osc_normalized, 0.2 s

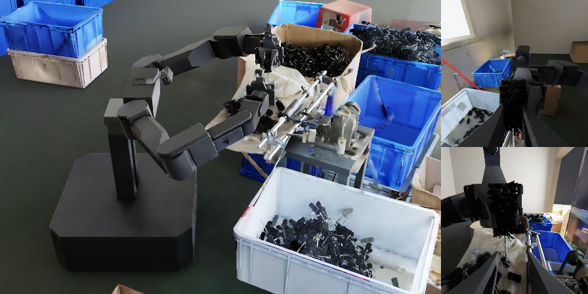R 595 -216 271, 40 91 12, 91 -40 4, 36. L 589 -197 321, -14 -99 -6, -99 14 -9, 19. Base. Camera 421 -1825 1095, 0 83 -56, 100 0 0

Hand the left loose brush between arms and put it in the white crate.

[0.026, 0.066, 0.003, 0.000, 0.000, 0.000, 0.28, 0.000, 0.000, 0.000, 0.000, 0.000, 0.000, 1.00, 0.000, 0.000, 0.000]
